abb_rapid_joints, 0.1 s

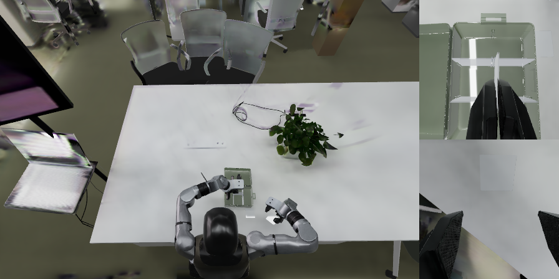R joints -85 -109 98 -24 47 50 43, 161 -306 93, -1 0 -100, 76 -65 -1, 66. L joints -92 21 -79 22 -54 39 -39, 287 -108 102, -4 -60 -80, -100 7 0, 1. Camera -89 29 1192, 55 1 -83, 0 -100 -2
T_ROB_R: MoveAbsJ [-84.6,-109.4,98.1,-24.5,46.9,50.1,43.5], vmax, fine, tool0;
T_ROB_R: g_MoveTo 66.1;
T_ROB_L: MoveAbsJ [-92.1,21.0,-78.6,21.9,-53.9,39.1,-39.2], vmax, fine, tool0;
T_ROB_L: g_MoveTo 0.8;

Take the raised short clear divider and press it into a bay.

T_ROB_R: g_MoveTo 66.9;
T_ROB_L: MoveAbsJ [-94.1,18.4,-79.3,23.3,-54.5,43.4,-38.4], vmax, fine, tool0;
T_ROB_L: g_MoveTo 0.0;
